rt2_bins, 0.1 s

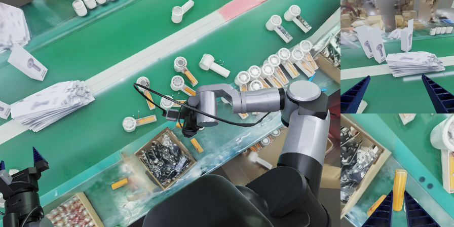R 315 -190 62, 9 21 -97, 74 -67 -8, 22. L 495 379 240, 96 -6 -28, -8 -99 -6, 103. Camera 173 -26 1023, 23 -14 -96, -52 -86 0

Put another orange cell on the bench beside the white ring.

0 128 127 125 128 128 128 255 128 128 128 128 128 128 0
